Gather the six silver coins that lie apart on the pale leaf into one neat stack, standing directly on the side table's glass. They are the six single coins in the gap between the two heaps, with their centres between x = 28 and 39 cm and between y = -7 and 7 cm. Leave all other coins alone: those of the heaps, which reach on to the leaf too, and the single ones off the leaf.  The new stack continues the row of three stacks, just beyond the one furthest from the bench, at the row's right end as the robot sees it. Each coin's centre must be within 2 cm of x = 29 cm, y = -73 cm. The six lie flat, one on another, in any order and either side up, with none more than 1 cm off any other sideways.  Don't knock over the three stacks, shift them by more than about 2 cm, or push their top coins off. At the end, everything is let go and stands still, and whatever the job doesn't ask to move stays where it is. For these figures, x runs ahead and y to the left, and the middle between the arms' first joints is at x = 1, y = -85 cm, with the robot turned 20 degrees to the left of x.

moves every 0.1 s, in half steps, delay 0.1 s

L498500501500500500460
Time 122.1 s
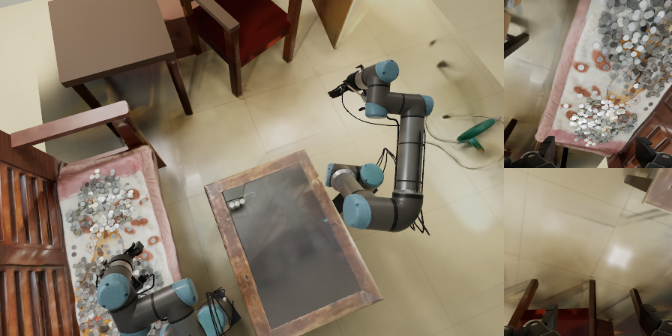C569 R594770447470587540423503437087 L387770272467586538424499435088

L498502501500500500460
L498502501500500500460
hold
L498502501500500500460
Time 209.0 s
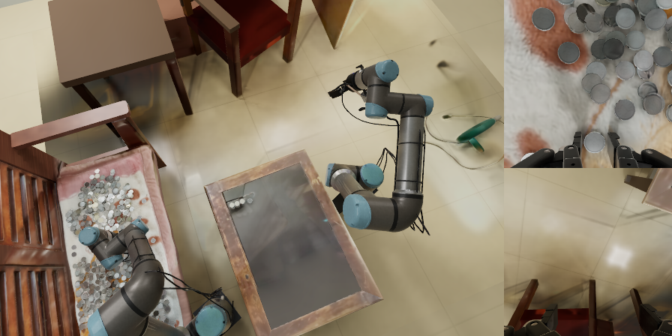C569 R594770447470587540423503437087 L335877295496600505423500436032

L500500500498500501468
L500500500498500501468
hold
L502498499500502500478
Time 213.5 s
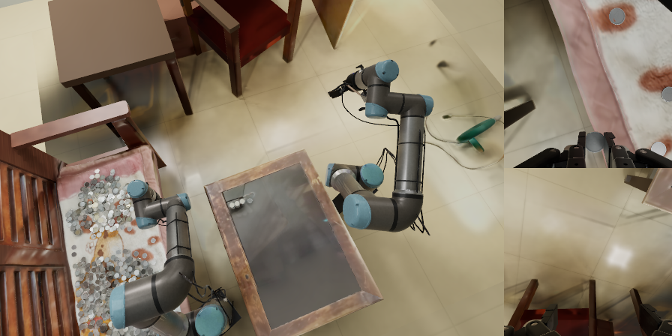C569 R594770447470587540423503437087 L393858340499600503400499506023

L702460566498562501490
L763450567498582501490
L705462547498562501490
L762452539498580501490
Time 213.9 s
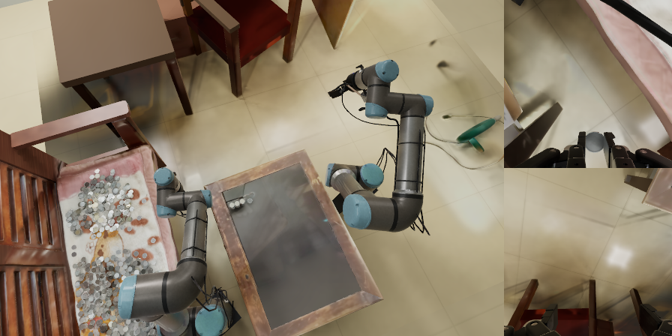C569 R594770447470587540423503437087 L421853349500600502407499536023

L701462524498562501490
L752454512498576501490
L784448492498588501490
L734456488498572501490
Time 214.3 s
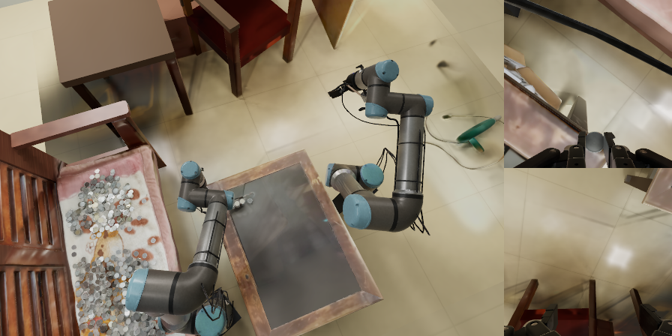C569 R594770447470587540423503437087 L449848352500600501421499561023

L751454472498578501490
L742454456498576501490
L736456446498576501490
L709460442500568500490
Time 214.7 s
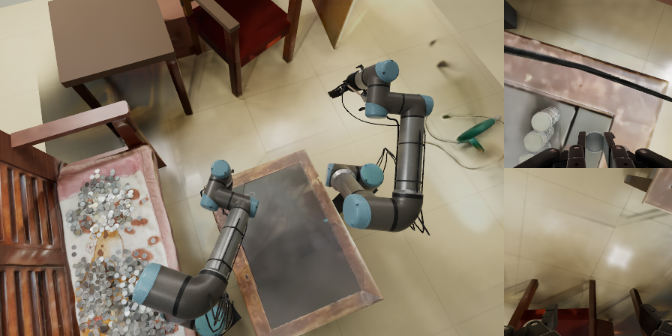C569 R594770447470587540423503437087 L479843348500600500445500583023

L660468451500554500490
L606476466500536500490
L561486478500520500490
L533490489500510500490
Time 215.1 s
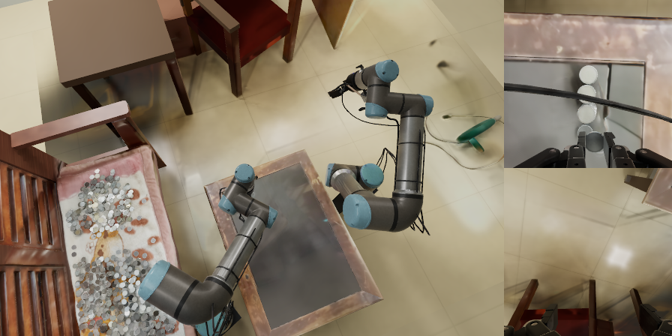C569 R594770447470587540423503437087 L496840343500600500462500593023

L518494495
L508494498
L506496499
L503496501
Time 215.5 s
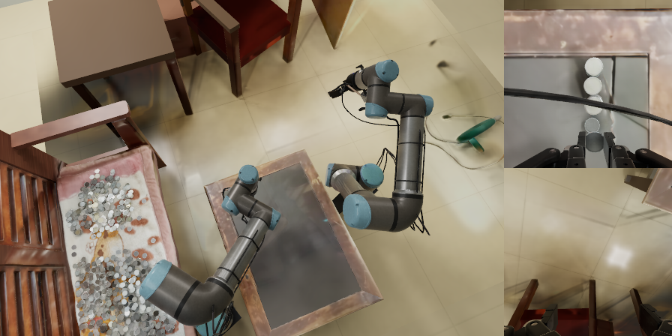C569 R594770447470587540423503437087 L498839342500600500465500594023

hold
hold
hold
hold
